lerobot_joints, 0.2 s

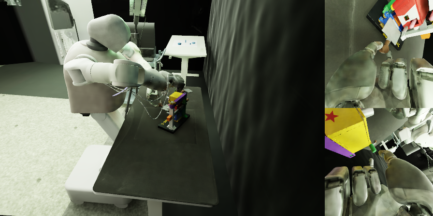R joints 114 -26 -34 97 -53 -20 -16, 476 83 250, -2 62 -78, -99 -10 -5, 29, tips -52 -76 196, -49 -112 195, -28 -79 96, -7 -84 89, 10 -90 78. L joints 48 -62 13 106 133 -38 -1, 362 111 84, 74 -44 -51, -50 -86 1, 22, tips -42 79 193, -41 109 193, -25 77 97, -6 79 93, 13 85 83. Camera 473 -1095 816, -6 84 -53, 100 7 0
{"right_j1.pos": 114.3, "right_j2.pos": -26.4, "right_j3.pos": -34.3, "right_j4.pos": 97.3, "right_j5.pos": -53.2, "right_j6.pos": -19.6, "right_j7.pos": -16.4, "right_grip.pos": 30, "right_thumb_x.pos": -51.9, "right_thumb_y.pos": -75.9, "right_thumb_z.pos": 195.8, "right_index_x.pos": -49.3, "right_index_y.pos": -112.0, "right_index_z.pos": 194.9, "right_middle_x.pos": -27.6, "right_middle_y.pos": -79.5, "right_middle_z.pos": 96.2, "right_ring_x.pos": -7.1, "right_ring_y.pos": -83.6, "right_ring_z.pos": 89.0, "right_little_x.pos": 10.0, "right_little_y.pos": -90.1, "right_little_z.pos": 78.5, "left_j1.pos": 48.4, "left_j2.pos": -61.8, "left_j3.pos": 12.8, "left_j4.pos": 106.5, "left_j5.pos": 132.8, "left_j6.pos": -38.0, "left_j7.pos": -1.0, "left_grip.pos": 22, "left_thumb_x.pos": -42.1, "left_thumb_y.pos": 78.5, "left_thumb_z.pos": 192.9, "left_index_x.pos": -41.3, "left_index_y.pos": 109.1, "left_index_z.pos": 193.2, "left_middle_x.pos": -25.5, "left_middle_y.pos": 77.0, "left_middle_z.pos": 97.0, "left_ring_x.pos": -6.1, "left_ring_y.pos": 78.6, "left_ring_z.pos": 92.7, "left_little_x.pos": 13.0, "left_little_y.pos": 84.7, "left_little_z.pos": 83.5}

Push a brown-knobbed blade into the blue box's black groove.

{"right_j1.pos": 114.3, "right_j2.pos": -26.4, "right_j3.pos": -34.3, "right_j4.pos": 97.3, "right_j5.pos": -53.2, "right_j6.pos": -19.6, "right_j7.pos": -16.4, "right_grip.pos": 32, "right_thumb_x.pos": -51.8, "right_thumb_y.pos": -76.2, "right_thumb_z.pos": 195.7, "right_index_x.pos": -49.2, "right_index_y.pos": -111.7, "right_index_z.pos": 194.8, "right_middle_x.pos": -27.6, "right_middle_y.pos": -79.5, "right_middle_z.pos": 96.2, "right_ring_x.pos": -7.1, "right_ring_y.pos": -83.7, "right_ring_z.pos": 88.9, "right_little_x.pos": 10.0, "right_little_y.pos": -90.1, "right_little_z.pos": 78.5, "left_j1.pos": 48.7, "left_j2.pos": -61.3, "left_j3.pos": 12.9, "left_j4.pos": 106.0, "left_j5.pos": 133.1, "left_j6.pos": -38.3, "left_j7.pos": -0.5, "left_grip.pos": 0, "left_thumb_x.pos": -42.1, "left_thumb_y.pos": 78.5, "left_thumb_z.pos": 193.0, "left_index_x.pos": -41.3, "left_index_y.pos": 109.1, "left_index_z.pos": 193.2, "left_middle_x.pos": -25.5, "left_middle_y.pos": 77.0, "left_middle_z.pos": 97.0, "left_ring_x.pos": -6.1, "left_ring_y.pos": 78.6, "left_ring_z.pos": 92.8, "left_little_x.pos": 12.9, "left_little_y.pos": 84.9, "left_little_z.pos": 83.3}
